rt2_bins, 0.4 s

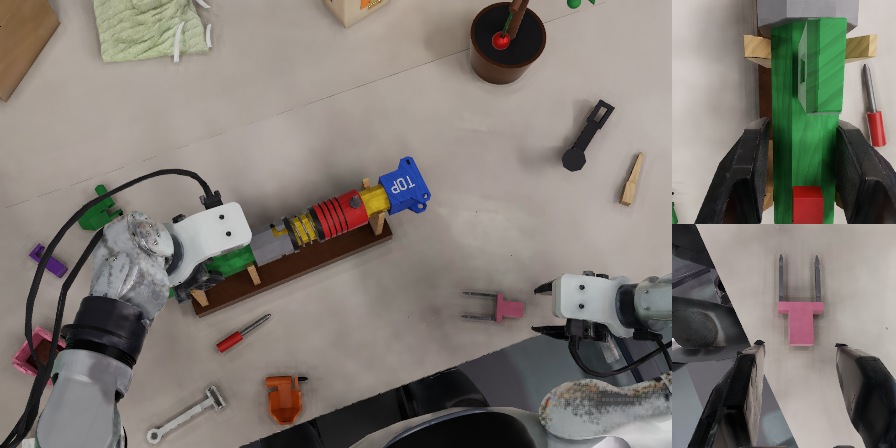R 142 -226 43, 32 58 -75, 91 -42 6, 39. L 314 130 85, 2 -33 -95, -100 -7 0, 30. Camera 66 65 940, 28 -10 -96, -33 -94 0

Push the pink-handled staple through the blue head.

0 130 132 121 130 127 130 134 128 128 128 128 128 128 255
